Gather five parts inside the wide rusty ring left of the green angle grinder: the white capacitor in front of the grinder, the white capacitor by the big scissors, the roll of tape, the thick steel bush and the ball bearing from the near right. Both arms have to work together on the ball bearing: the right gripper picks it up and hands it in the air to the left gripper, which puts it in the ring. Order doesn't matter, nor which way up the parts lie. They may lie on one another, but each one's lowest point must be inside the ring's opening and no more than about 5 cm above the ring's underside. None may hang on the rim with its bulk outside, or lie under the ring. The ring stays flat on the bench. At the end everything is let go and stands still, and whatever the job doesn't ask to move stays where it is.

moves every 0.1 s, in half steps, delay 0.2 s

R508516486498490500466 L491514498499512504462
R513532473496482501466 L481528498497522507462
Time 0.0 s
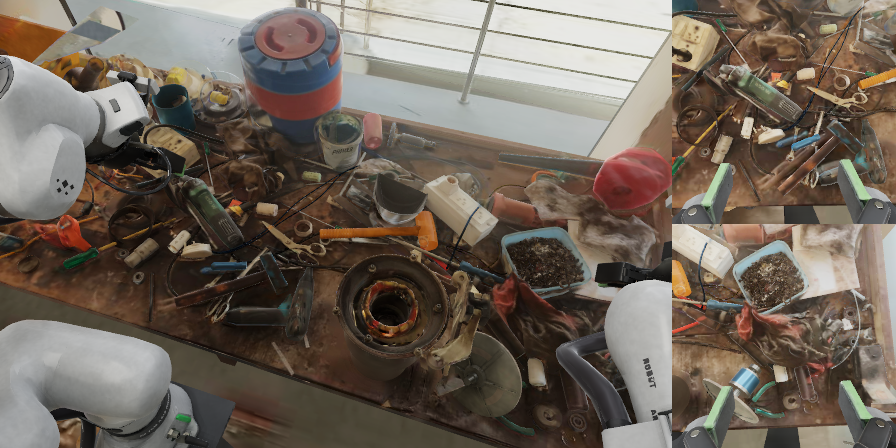C554 R613652329512590542596500471090e557604191 L418649387515587546596498474091e392606239

R526562446492464502470 L462554495494544513464
R536584424488450502481 L450574494491558518474
R540602404487438505492 L444590493490572520485
R540610394487432505500 L444598493488580523495
R538614393487428505500 L441602491487584525500
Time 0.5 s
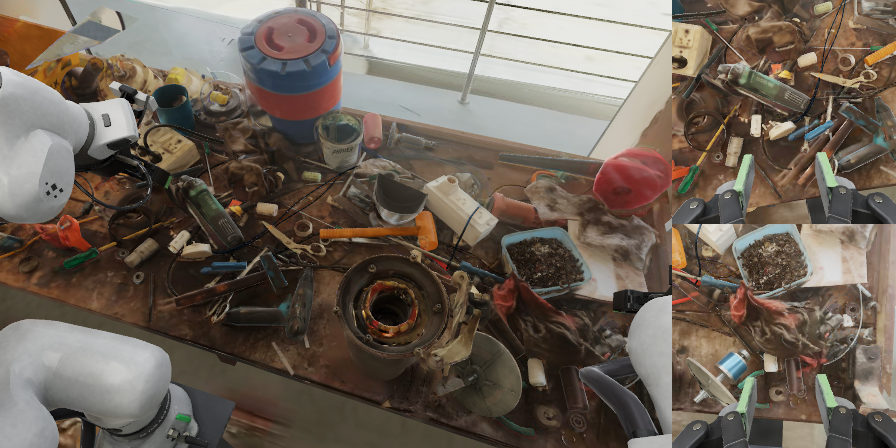C554 R618662322505592539599500487056e559605190 L412657386517589542589504455055e389605240

R538616393489428504500 L439602492485586527500
R535622399487426505500 L437602492485586527500
R535630406487426505500 L435602490483586528500
R526642424486434503500 L431602491483586530500
R518650437486444503500 L425602494483586530500
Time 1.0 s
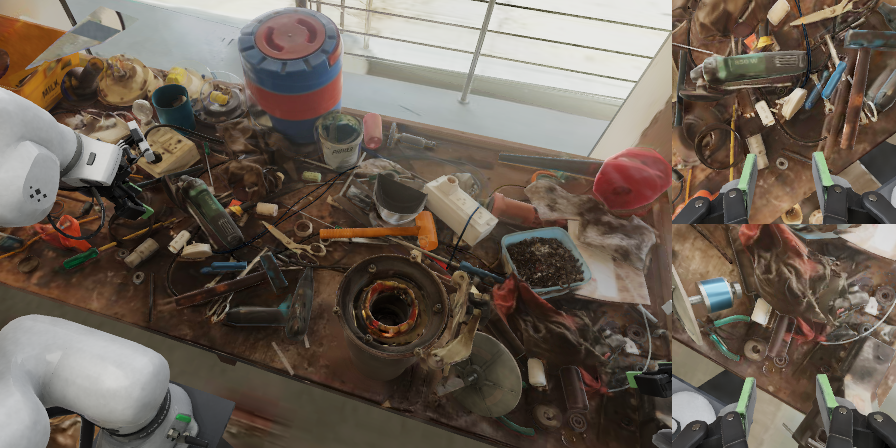C554 R626684303487595529595504531057e566607187 L400676384521594527554512417052e380601248

R507648464490462502500 L422604497483586530500
R499642486494478501500e579440562 L420606499483586530500
R496616499496488499500e575450559 L425608502485586529500
R494590503498494498500 L430610506486584531500
R499552504 L436616508487578529500
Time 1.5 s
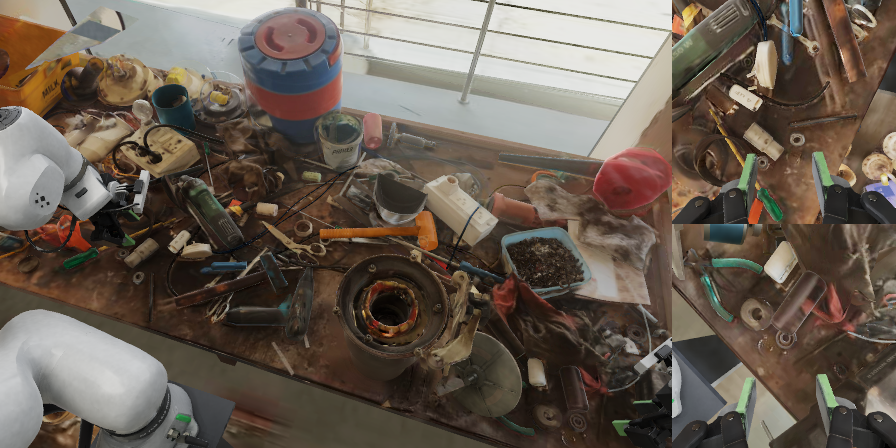C554 R627710294478596518583509555057e575600193 L388695381515598511502510401052e375595260

R505528503 L438624508489572529500e508444647
R509510502 L445636509490550522500e523444669
R507504505 L452646505493530516500
R507500505 L464628503494516511500
R507500505e511514484 L467606500494510513500
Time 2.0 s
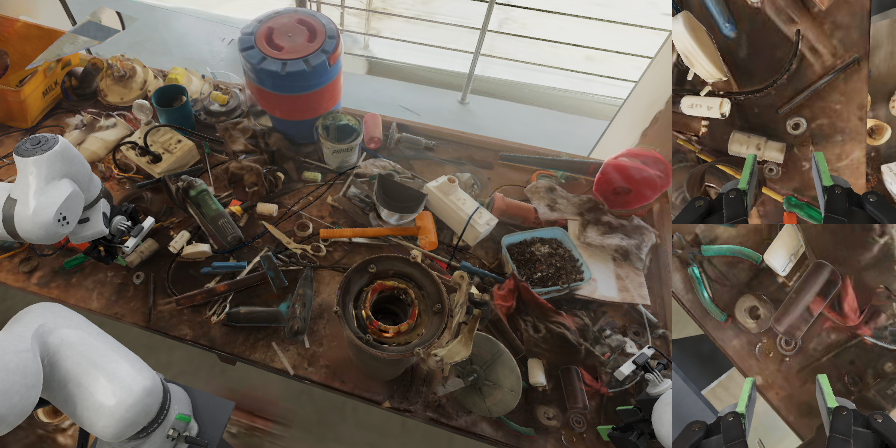C554 R626719293478596516582510556057e582595200 L380717381505600503460505408052e374587280

R507500505e511514484 L472564503494506513500
R505498507 L476534505496504511500
R506496509 L481514506498504509500
R506494509 L485504507
R506494509 L489500508
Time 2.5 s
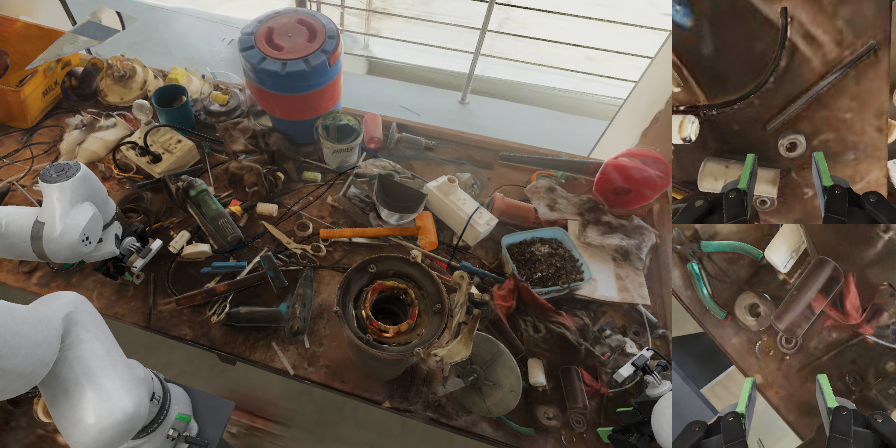C554 R626720293478596515582510557057e582595199 L377733380501600501456501410052e381582303

R506494509 L491498508
R506494509 L493498507
R506494509 L493498507
R506494509 L493498507
R504494507 L493498507
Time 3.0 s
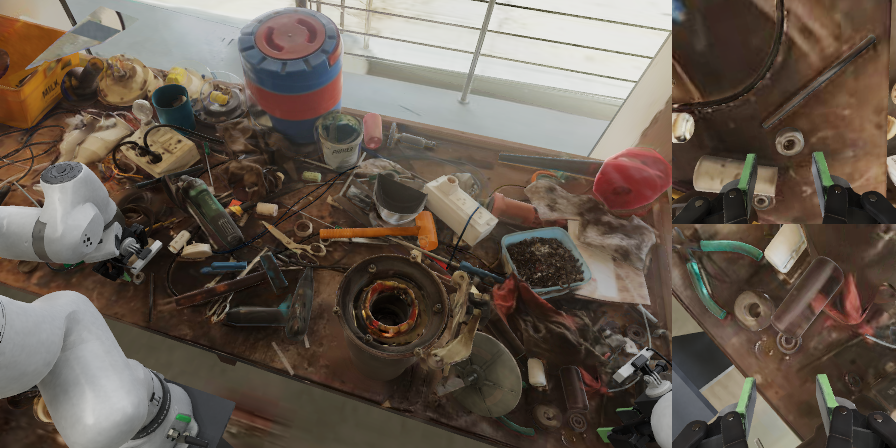C554 R626720293478596515582510557057e583595199 L376733380500600501456501410052e382582305

R503494506 L493498507
R505496503 L493498507
R502498502 L495500505
L496500503
hold
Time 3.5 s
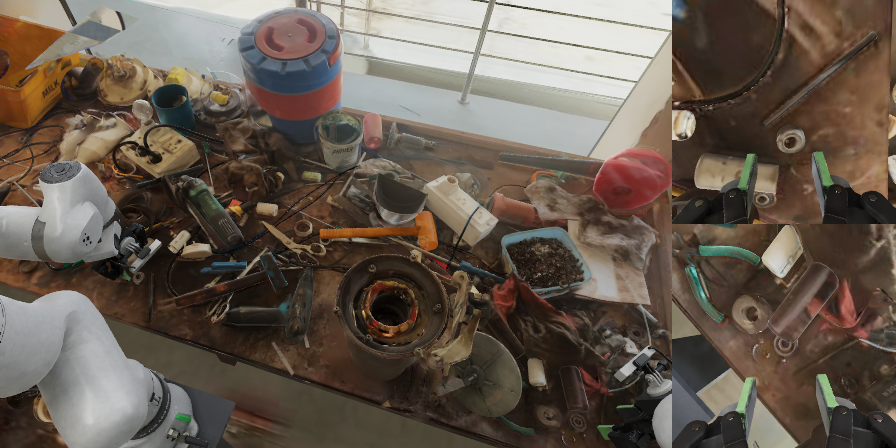C554 R626719294478596518582508557057e583596198 L376733381501600501455501410052e382582305

hold
hold
hold
hold
hold
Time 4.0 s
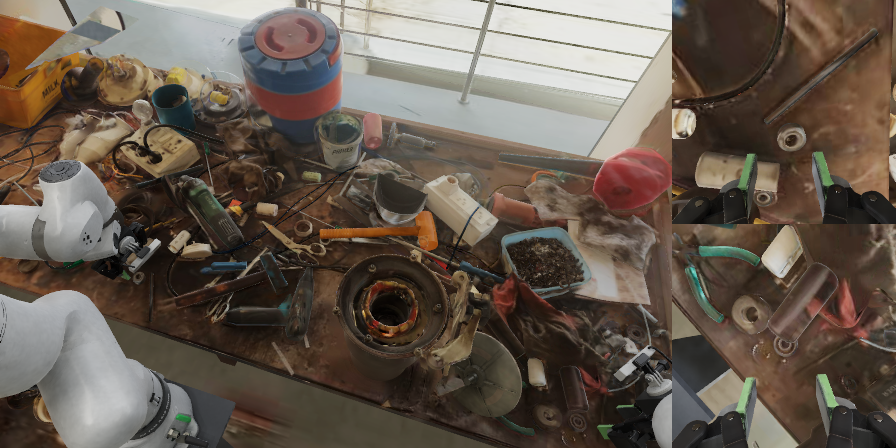C554 R626719294478596517582508557057e583596198 L376733381500600501455501411052e382582305

hold
hold
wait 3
R496524503 L503510495
R491548508 L504520489
R486580513 L504528487
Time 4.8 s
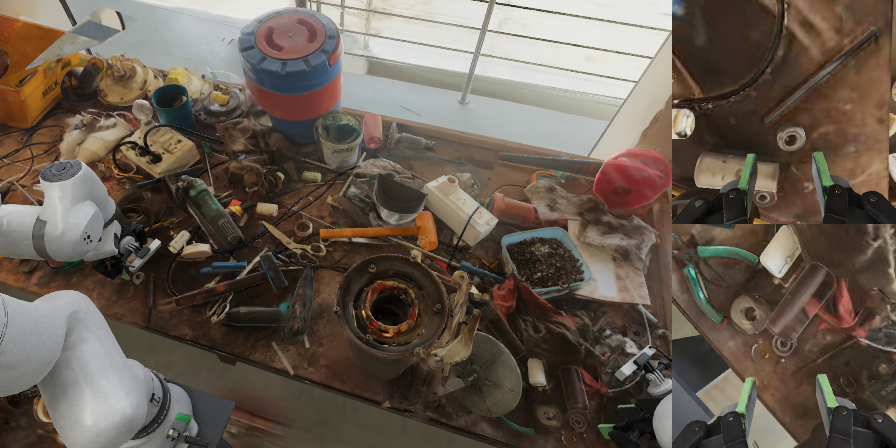C554 R627719294478596518582508557057e584596198 L376733381500600500455500411052e383581306

R480602514 L504532487
R481604506493498497500 L504534487
R489596496489498496500 L502534489
R498578490491498494500e570462629 L502532491
R502564489493498493500e556476611 L503530493
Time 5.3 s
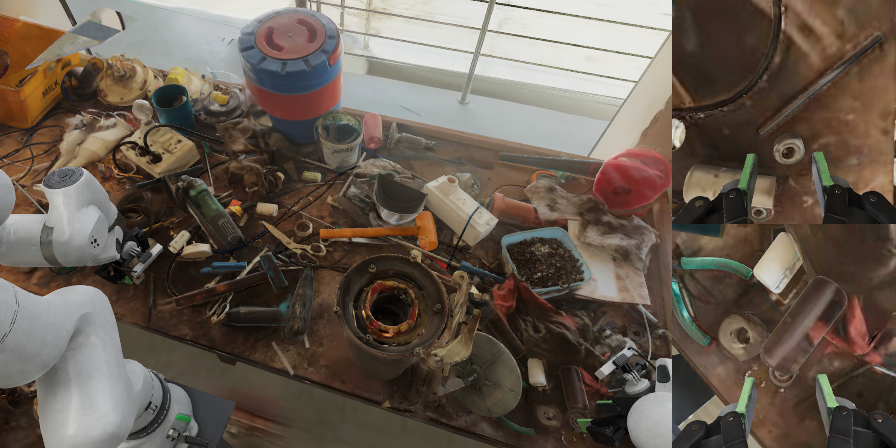C554 R623732299476595521582508556057e597592209 L376738380501600500455500411052e385582312

R508540490495500495500 L505522495
R513522491497500494500 L507514496
R517508495499500494500 L510510498
R518502497 L512508500
R516500497 L512508500
